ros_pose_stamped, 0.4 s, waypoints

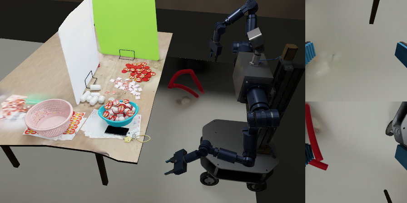R 258 -551 118, -1 1 -100, -34 94 1, 91. L 567 424 -198, 73 2 -69, 2 -100 -1, 92. Base. Head 0 34. Camera 529 1416 1266, 10 -75 -66, -99 -14 0
right_pose: {position: {x: 0.2578, y: -0.5508, z: 0.1177}, orientation: {x: 0.173, y: -0.985, z: -0.005, w: 0.002}}
right_gripper: {position: 0.0914}
left_pose: {position: {x: 0.5670, y: 0.4237, z: -0.1982}, orientation: {x: -0.918, y: -0.006, z: -0.395, w: 0.006}}
left_gripper: {position: 0.0918}
base: {forward: 0.0000, left: 0.0000, turn_left: 0.000}
head: {pan: 0.000, tilt: 0.589}

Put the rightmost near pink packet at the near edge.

right_pose: {position: {x: 0.2577, y: -0.5505, z: 0.1177}, orientation: {x: 0.173, y: -0.985, z: -0.005, w: 0.002}}
left_pose: {position: {x: 0.5670, y: 0.4237, z: -0.1983}, orientation: {x: -0.919, y: -0.005, z: -0.395, w: 0.006}}
left_gripper: {position: 0.0916}
base: {forward: 0.0192, left: -0.0067, turn_left: 0.033}
